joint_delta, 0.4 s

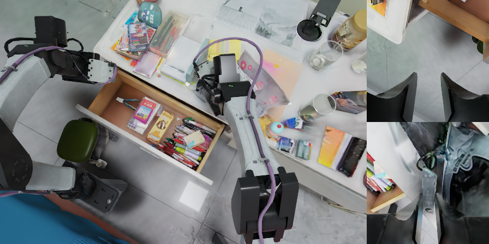R joints 33 134 110 -46 -4 -26, 423 14 288, 24 24 -94, 86 -50 9, 17. L joints 30 92 62 -38 9 99, 315 449 349, 39 4 -92, -87 -31 -38, 36. Camera 153 -3 1028, 22 12 -97, 47 -88 0

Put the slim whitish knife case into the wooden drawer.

R496445500436496496486 L500500500500500500501
